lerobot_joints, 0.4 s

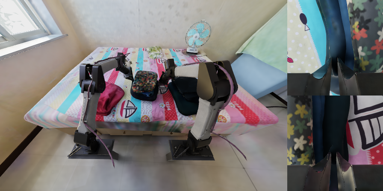R joints 12 112 81 -19 -3 36, 476 -144 96, 61 20 -77, -24 -88 -41, 9. L joints -11 138 124 -42 23 -11, 545 102 97, 43 -48 -77, -22 -88 42, 10. Camera -86 -9 567, 67 1 -75, 1 -100 0
{"right_j1.pos": 12.3, "right_j2.pos": 112.4, "right_j3.pos": 81.5, "right_j4.pos": -19.3, "right_j5.pos": -3.5, "right_j6.pos": 35.7, "right_grip.pos": 10, "left_j1.pos": -11.0, "left_j2.pos": 138.3, "left_j3.pos": 124.4, "left_j4.pos": -42.1, "left_j5.pos": 22.7, "left_j6.pos": -10.9, "left_grip.pos": 11}

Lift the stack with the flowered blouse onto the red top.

{"right_j1.pos": 17.4, "right_j2.pos": 108.9, "right_j3.pos": 95.8, "right_j4.pos": -36.9, "right_j5.pos": -0.4, "right_j6.pos": 39.3, "right_grip.pos": 0, "left_j1.pos": -5.5, "left_j2.pos": 136.3, "left_j3.pos": 136.5, "left_j4.pos": -58.0, "left_j5.pos": 31.2, "left_j6.pos": -9.9, "left_grip.pos": 0}
